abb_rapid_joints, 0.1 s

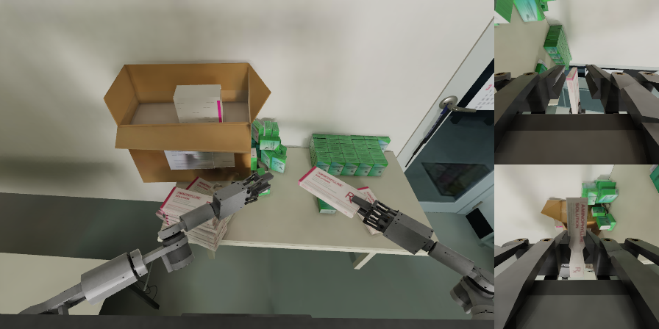R joints 82 -92 -48 -71 104 75 -20, 528 -355 273, 69 72 -8, -7 -4 -100, 15. L joints 74 103 -55 -71 34 6 -130, 592 -66 302, 62 -77 -18, 13 -13 98, 31. Torso joints 42. Base. Camera 105 -1 932, 67 0 -75, 1 -100 0
T_ROB_R: MoveAbsJ [81.7,-91.7,-47.7,-71.3,104.2,75.2,-20.3], vmax, fine, tool0;
T_ROB_R: g_MoveTo 14.6;
T_ROB_L: MoveAbsJ [73.7,103.3,-54.7,-70.7,34.2,6.4,-129.5], vmax, fine, tool0;
T_ROB_L: g_MoveTo 31.3;
Set_torso [41.6];
Set_base [0.0,0.0,0.0];

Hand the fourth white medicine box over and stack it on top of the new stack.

T_ROB_R: MoveAbsJ [80.8,-92.5,-44.9,-71.1,103.0,69.9,-20.0], vmax, fine, tool0;
T_ROB_R: g_MoveTo 0.0;
T_ROB_L: MoveAbsJ [74.2,97.7,-46.4,-80.9,29.4,23.6,-131.7], vmax, fine, tool0;
T_ROB_L: g_MoveTo 22.6;
